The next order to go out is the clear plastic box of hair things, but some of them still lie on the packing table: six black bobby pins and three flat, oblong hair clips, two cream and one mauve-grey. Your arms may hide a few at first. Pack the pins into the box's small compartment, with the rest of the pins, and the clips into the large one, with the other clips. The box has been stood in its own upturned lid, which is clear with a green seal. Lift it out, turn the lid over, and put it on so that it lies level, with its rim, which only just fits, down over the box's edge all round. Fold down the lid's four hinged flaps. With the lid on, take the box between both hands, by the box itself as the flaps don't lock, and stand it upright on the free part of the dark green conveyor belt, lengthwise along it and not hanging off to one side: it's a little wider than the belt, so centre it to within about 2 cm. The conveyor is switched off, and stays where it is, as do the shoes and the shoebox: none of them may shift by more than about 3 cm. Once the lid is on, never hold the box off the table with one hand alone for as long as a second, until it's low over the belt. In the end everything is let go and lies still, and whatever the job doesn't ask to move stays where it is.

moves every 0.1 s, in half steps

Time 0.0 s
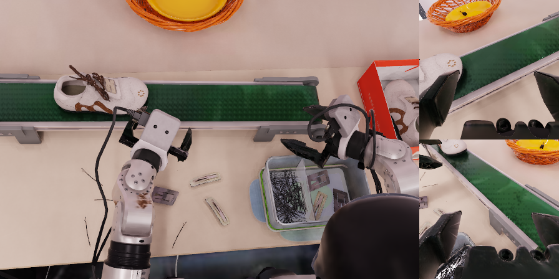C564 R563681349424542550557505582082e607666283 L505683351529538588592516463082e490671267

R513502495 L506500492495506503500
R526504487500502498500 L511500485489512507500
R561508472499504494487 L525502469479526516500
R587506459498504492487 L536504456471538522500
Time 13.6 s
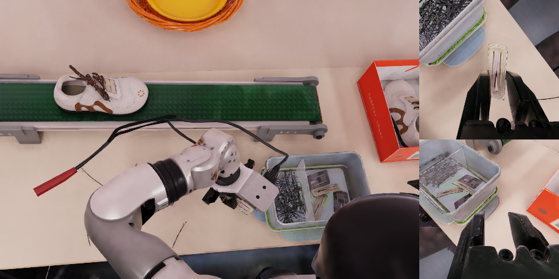C564 R618689322438557554566501575026e622655257 L538695313535591480445503417016e487646297

L535452508491460482490
L524466506495472487490
L517474504496480491490
L513484503498490492490
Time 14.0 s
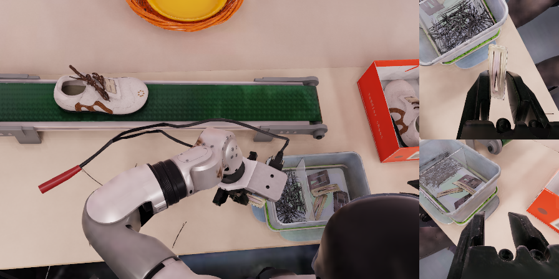C564 R618689322438557554566501575026e622655257 L542690314544588483459503409016e486646296

L507488504501496496490
L505492503
L505494503
L505494503
L505494503
L504494501
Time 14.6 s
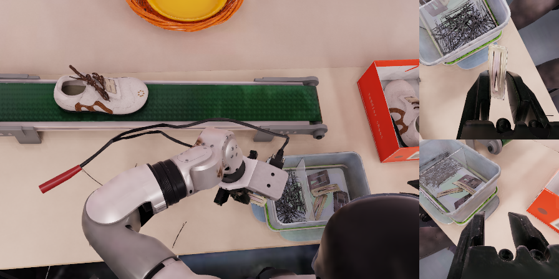C564 R618689322438557554566501575026e622655257 L542690314545588484460504408016e486646296

L502496501
L502496501
hold
hold
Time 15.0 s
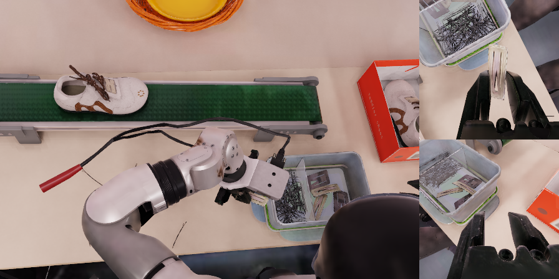C564 R618689322438557554566501575026e622655257 L543689314546587484460504408016e486646297

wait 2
L515498502500496498490
L530496505499494496490
L567490510497486495490
L595486517496478493490
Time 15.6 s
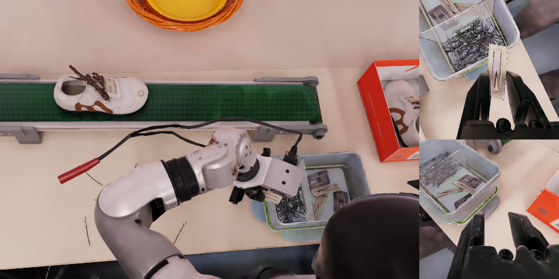C564 R618689322438557554566501575026e622655257 L552688315550586486464505407016e492647299

L617488520494472493490
L620494525492466494490
L623498529492466494490
L619502531493464496490
